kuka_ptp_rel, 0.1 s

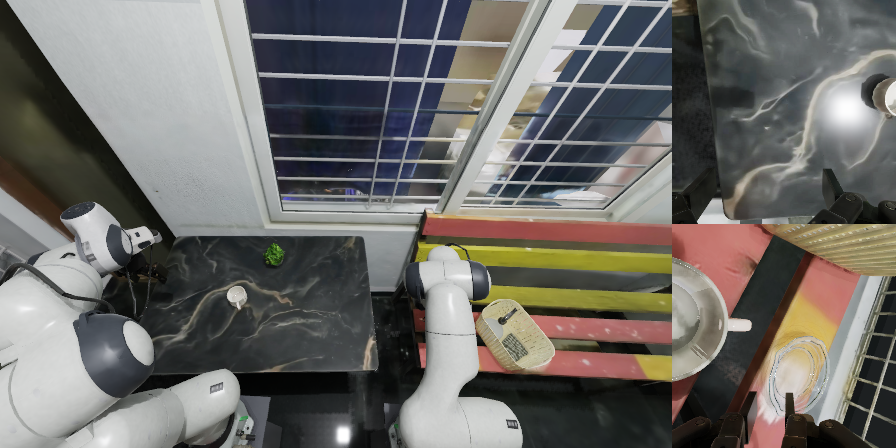R joints 2 65 -23 -108 -6 141 53, 371 -570 -193, -54 -31 -79, -68 -40 62, 27. L joints 26 -14 12 -139 4 125 34, 357 588 246, 0 -1 -100, 1 -100 1, 87. Camera -47 -20 1081, 64 0 -77, 4 -100 3

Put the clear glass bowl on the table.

R: PTP_REL {A1 -0.24, A2 0.50, A3 0.03, A4 0.08, A5 0.00, A6 0.47, A7 -0.03}
R: GRIP(26.5)
L: GRIP(87.7)
